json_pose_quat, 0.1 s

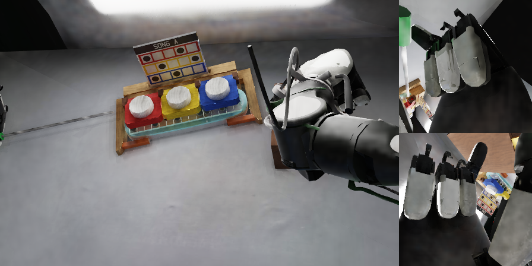R 445 -188 122, -1 26 -97, -100 -6 0, 39, tips 38 107 70, 42 41 77, 22 76 5, 36 77 -8, 48 76 -26. L 474 475 41, 8 -42 -91, 98 22 -2, 14, tips 37 -87 63, 37 -44 65, 23 -70 6, 37 -68 -8, 51 -65 -21. Camera 6 -211 719, 56 29 -77, 20 -96 -22
{"right": {"position": [0.445, -0.188, 0.122], "rotation": [0.092, -0.722, 0.680, 0.094], "gripper": 0.039, "thumb": [0.038, 0.107, 0.070], "index": [0.042, 0.041, 0.077], "middle": [0.022, 0.076, 0.005], "ring": [0.036, 0.077, -0.008], "little": [0.048, 0.076, -0.026]}, "left": {"position": [0.474, 0.475, 0.041], "rotation": [0.164, 0.608, 0.764, -0.142], "gripper": 0.014, "thumb": [0.037, -0.087, 0.063], "index": [0.037, -0.044, 0.065], "middle": [0.023, -0.070, 0.006], "ring": [0.037, -0.068, -0.008], "little": [0.051, -0.065, -0.021]}}

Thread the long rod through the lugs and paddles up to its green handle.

{"right": {"position": [0.445, -0.189, 0.122], "rotation": [0.091, -0.722, 0.680, 0.094], "gripper": 0.045, "thumb": [0.038, 0.106, 0.070], "index": [0.042, 0.042, 0.077]}, "left": {"position": [0.477, 0.468, 0.043], "rotation": [0.173, 0.605, 0.764, -0.143], "gripper": 0.007}}
